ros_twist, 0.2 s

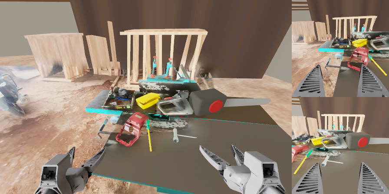R 354 -263 177, 93 -1 -37, -1 -100 0, 119. L 359 268 179, 93 1 -36, 0 -100 -5, 119. Base. Head 0 33. Camera 57 26 623, 85 0 -53, -1 -100 -2

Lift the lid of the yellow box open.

right_twist: {linear: {x: 0.000, y: 0.000, z: 0.000}, angular: {x: 0.00, y: 0.00, z: 0.00}}
right_gripper: {position: 0.119}
left_twist: {linear: {x: 0.000, y: 0.000, z: 0.000}, angular: {x: 0.00, y: 0.00, z: 0.00}}
left_gripper: {position: 0.119}
cmd_vel: {linear: {x: 0.036, y: 0.035}, angular: {z: -0.04}}
head: {pan: 0.00, tilt: 0.00}
